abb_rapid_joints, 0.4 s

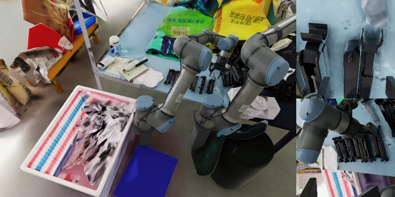R joints -156 -101 -63 -138 128 -41, 206 -592 1213, 38 64 -66, -44 -51 -74, 88. L joints -135 -130 -69 -96 89 -28, 337 -326 835, -32 29 -90, -33 -93 -18, 61. Camera -750 211 1968, 62 -2 -79, -3 -100 0
T_ROB_R: MoveAbsJ [-155.6,-101.4,-63.2,-138.1,128.4,-40.6], vmax, fine, tool0;
T_ROB_R: g_MoveTo 87.6;
T_ROB_L: MoveAbsJ [-134.8,-130.2,-69.3,-96.1,89.1,-27.9], vmax, fine, tool0;
T_ROB_L: g_MoveTo 61.0;

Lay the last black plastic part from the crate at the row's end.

T_ROB_L: MoveAbsJ [-134.7,-128.7,-67.8,-98.7,88.8,-27.7], vmax, fine, tool0;
T_ROB_L: g_MoveTo 87.6;
